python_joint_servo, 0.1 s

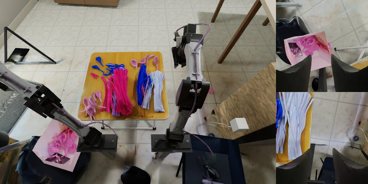R joints -8 104 107 -71 -6 -15, 384 -254 223, 40 6 -92, 15 -99 0, 39. L joints 61 121 143 -81 1 1, 220 610 273, 25 44 -86, 87 -50 0, 35. Camera -187 -39 914, 50 2 -87, 0 -100 -2
right.servo_j([-0.135, 1.808, 1.872, -1.233, -0.110, -0.265])
right.gripper.move(0.039)
left.servo_j([1.071, 2.117, 2.488, -1.409, 0.011, 0.018])
left.gripper.move(0.035)

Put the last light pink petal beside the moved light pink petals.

finish()
